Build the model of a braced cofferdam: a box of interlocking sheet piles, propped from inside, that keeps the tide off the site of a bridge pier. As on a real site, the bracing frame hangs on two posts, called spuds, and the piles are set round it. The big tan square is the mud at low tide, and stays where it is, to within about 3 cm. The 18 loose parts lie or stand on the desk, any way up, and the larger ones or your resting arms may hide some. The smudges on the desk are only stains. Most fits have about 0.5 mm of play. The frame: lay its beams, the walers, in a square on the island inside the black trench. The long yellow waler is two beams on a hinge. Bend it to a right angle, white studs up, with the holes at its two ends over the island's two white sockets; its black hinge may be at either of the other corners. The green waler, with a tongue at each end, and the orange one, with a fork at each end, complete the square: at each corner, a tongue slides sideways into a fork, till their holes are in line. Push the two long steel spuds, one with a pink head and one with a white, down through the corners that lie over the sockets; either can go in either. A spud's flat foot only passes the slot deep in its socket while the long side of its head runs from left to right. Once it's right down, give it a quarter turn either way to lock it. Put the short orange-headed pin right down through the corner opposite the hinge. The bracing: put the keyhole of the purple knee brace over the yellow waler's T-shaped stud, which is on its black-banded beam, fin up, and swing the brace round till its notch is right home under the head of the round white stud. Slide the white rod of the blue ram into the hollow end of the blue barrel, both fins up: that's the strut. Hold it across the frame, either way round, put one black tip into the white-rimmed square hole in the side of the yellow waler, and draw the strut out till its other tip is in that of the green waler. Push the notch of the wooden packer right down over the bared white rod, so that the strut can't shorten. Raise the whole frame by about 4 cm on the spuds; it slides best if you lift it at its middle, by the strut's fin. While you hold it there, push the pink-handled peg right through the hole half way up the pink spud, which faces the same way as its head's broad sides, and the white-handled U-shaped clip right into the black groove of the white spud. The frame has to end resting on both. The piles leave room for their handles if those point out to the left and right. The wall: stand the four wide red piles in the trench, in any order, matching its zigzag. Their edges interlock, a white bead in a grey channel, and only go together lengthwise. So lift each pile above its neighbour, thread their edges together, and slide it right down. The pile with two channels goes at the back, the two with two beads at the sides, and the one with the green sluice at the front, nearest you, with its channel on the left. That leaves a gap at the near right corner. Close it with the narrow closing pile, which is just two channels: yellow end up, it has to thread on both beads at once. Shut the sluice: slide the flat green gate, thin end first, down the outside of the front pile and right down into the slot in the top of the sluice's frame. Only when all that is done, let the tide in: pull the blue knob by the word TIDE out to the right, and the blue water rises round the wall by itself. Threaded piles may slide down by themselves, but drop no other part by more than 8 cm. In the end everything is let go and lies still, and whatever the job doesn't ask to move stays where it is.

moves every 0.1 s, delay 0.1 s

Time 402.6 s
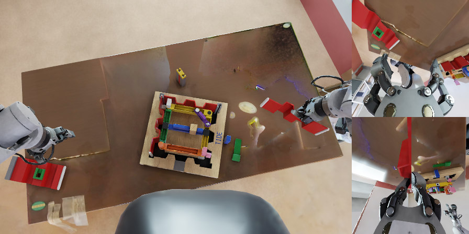C574 R604715314478597513450500413003e626649228 L404709285500600500577500564104e378602225

R484495499500489500498 L468499492500490501500e503483489
R480494500501488501498e500490507 L459499489500488502500
R485495500501491501498e501488505 L472499493501491501500
R489495499500491500498 L473499493500491500500e506484496
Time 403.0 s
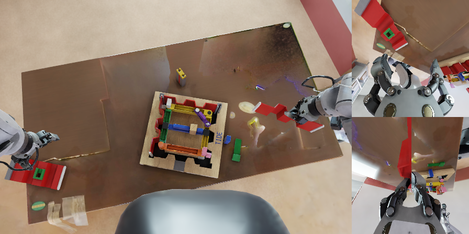C574 R598714313476597509463499407003e626647230 L393709281499600500568500573104e378598220

R487494499500489500498 L468500491500490500500e509480499
R483494499501488500498 L457500488500488502500
R491493499501490499498 L471500491500491501500
R491491499501490498498e492448515 L473504492500491501500
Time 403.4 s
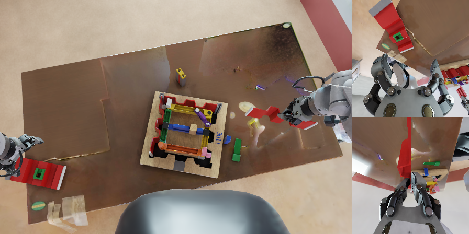C574 R592714312474596505476499403003e625636234 L382709277500600500557500582104e379594218

R489491499501488498498 L470509491500490500500e501499502
R485490500501486499498 L464513488500488500500e500501503
R490494500500491499498 L473509490499491501500
R490494499500491498498 L479516493499492501500
